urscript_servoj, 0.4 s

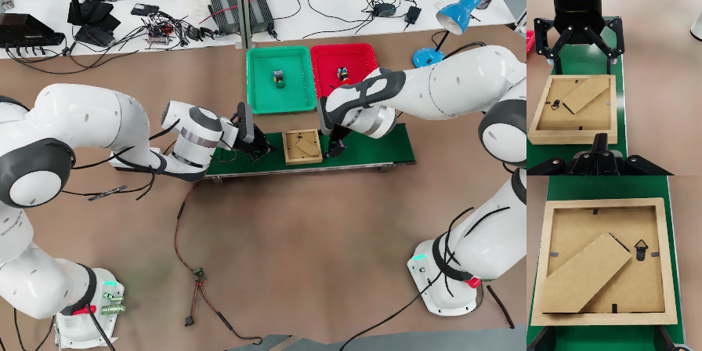R joints 38 9 -4 -142 53 155 -105, 405 -224 81, 0 39 -92, 100 0 0, 88. L joints -38 21 -17 -120 -98 155 128, 364 -51 155, -1 -79 -61, -100 1 1, 0. Camera -191 1 1083, 45 -2 -89, -8 -100 -2
servoj([0.6558, 0.1553, -0.0642, -2.4859, 0.9332, 2.7129, -1.8248]) # right
rq_move(0) # right
servoj([-0.6548, 0.3630, -0.3007, -2.1013, -1.7112, 2.7055, 2.2281]) # left
rq_move(255) # left

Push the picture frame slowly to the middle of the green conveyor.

servoj([0.6654, 0.1693, -0.0536, -2.4676, 0.9388, 2.7143, -1.8075]) # right
servoj([-0.6667, 0.3881, -0.3053, -2.0774, -1.7324, 2.7234, 2.2454]) # left
